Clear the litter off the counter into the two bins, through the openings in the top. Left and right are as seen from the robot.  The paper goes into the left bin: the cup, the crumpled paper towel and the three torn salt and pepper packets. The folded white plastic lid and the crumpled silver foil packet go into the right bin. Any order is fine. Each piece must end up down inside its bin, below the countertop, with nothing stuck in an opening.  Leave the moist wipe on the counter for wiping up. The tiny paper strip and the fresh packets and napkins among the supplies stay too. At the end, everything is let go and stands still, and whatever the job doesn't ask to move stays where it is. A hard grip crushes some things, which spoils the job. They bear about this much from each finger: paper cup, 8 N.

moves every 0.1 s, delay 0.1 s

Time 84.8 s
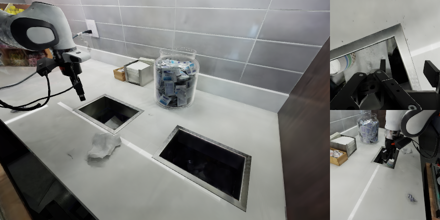C537 R395591390498600498444501583061e357452306

R397504499502511500500e475494481
R398505491503512500500e476494478
R402505483503513500500e478494476
R409505477503513500500e480495474
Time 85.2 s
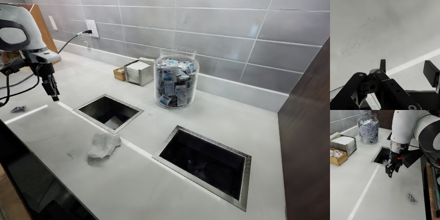C537 R367592389499600496452502588061e351451302

R418505473503513500500e483496474
R430505472504512500500e486497475
R443504473504511501500e490497477
R457503478504509501500e492498480
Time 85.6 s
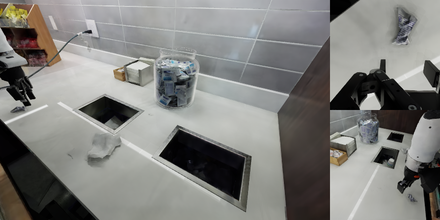C537 R342595381501600496461503592061e346450297

R472501485503507502500e495499485
R484500494503505502500e497499491
R492499500503503502500
R495499504503502502500
